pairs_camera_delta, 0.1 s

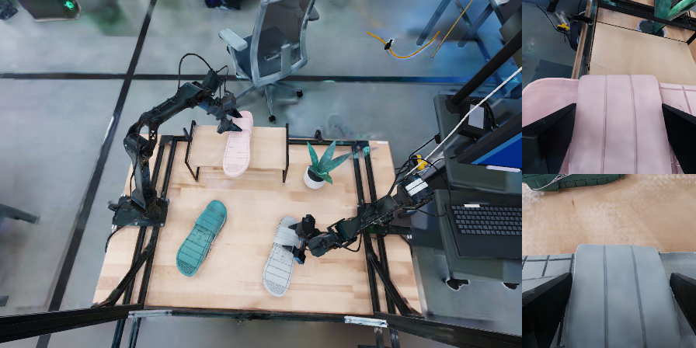R 107 247 983, -79 9 61, 36 -73 57, 80. L -88 -206 1029, 76 39 52, 0 80 -60, 67. Camera 1054, 0 -42 -91

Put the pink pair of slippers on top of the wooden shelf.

R: position x=+0 y=+0 z=+0 grip=-4 | L: position x=+0 y=+0 z=+0 rotation rx=+0.1 ry=+0.0 rz=+0.1 grip=-35
